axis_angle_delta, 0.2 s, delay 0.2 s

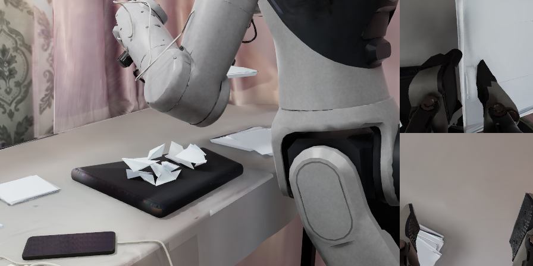R 475 -344 165, 33 23 -91, 26 -95 -14, 88. L 353 18 183, 20 -71 -68, -21 -71 68, 12. Camera -445 994 451, 57 -77 -30, -80 -60 0

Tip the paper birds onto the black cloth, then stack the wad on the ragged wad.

right position: 0.0 0.0 0.0; gripper: 8.9
left position: -3.4 -3.9 -1.8; rotation: -0.02 0.89 -0.46 1.9; gripper: 0.0
